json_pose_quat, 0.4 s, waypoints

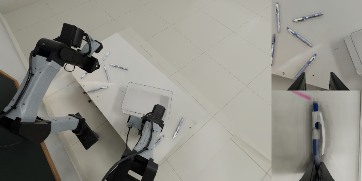R 265 -24 15, -5 29 -96, 84 53 12, 7. L 254 304 275, 47 13 -87, 26 -97 0, 30. Camera 134 -118 809, 29 33 -90, 75 -67 0
{"right": {"position": [0.265, -0.024, 0.015], "rotation": [0.093, -0.470, -0.870, -0.117], "gripper": 0.007}, "left": {"position": [0.254, 0.304, 0.275], "rotation": [0.034, -0.959, -0.125, -0.251], "gripper": 0.030}}

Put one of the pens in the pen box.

{"right": {"position": [0.249, -0.038, 0.050], "rotation": [0.085, -0.470, -0.871, -0.114], "gripper": 0.003}, "left": {"position": [0.254, 0.305, 0.275]}}
